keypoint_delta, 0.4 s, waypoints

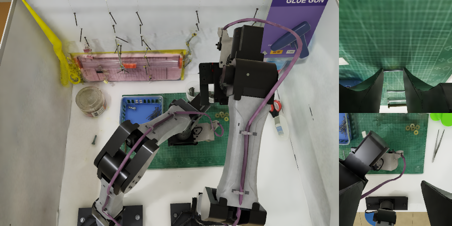R 145 612 308, -2 89 45, 100 1 4, 87. L 17 903 282, 1 100 0, 6 0 -100, 29. Camera 920, 1 92 40, 100 -1 0

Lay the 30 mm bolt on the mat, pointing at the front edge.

R500500500500500500500500500 L502503501505498505507499489
